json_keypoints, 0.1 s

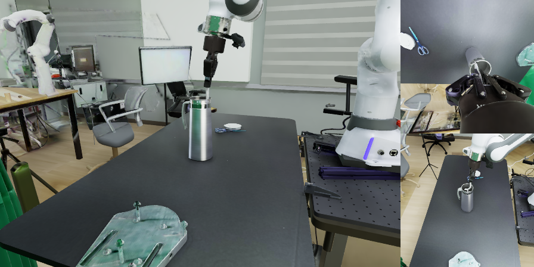R 545 66 281, 14 9 -99, -11 99 8, 12. Camera 260 917 391, 33 -89 -32, -94 -35 0
{"arm": {"points": [528.5, 54.3, 399.4, 546.8, 49.7, 279.8, 543.4, 81.6, 282.4]}}

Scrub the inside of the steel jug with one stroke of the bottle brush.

{"arm": {"points": [529.3, 54.8, 399.4, 547.2, 54.3, 280.1, 544.6, 78.3, 282.0]}}
